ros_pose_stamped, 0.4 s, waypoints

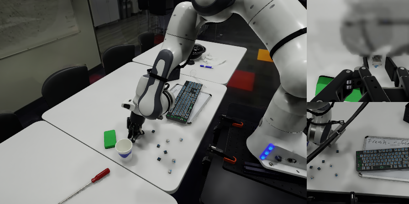R 552 123 18, 17 30 -94, -88 48 0, 34. Camera 154 567 689, 41 -68 -60, -87 -50 -2
pose: {position: {x: 0.5523, y: 0.1229, z: 0.0176}, orientation: {x: -0.503, y: 0.846, z: 0.089, w: 0.153}}
gripper: {position: 0.0343}

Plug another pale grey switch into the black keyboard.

pose: {position: {x: 0.5508, y: 0.1226, z: 0.0194}, orientation: {x: -0.506, y: 0.844, z: 0.092, w: 0.151}}
gripper: {position: 0.0337}
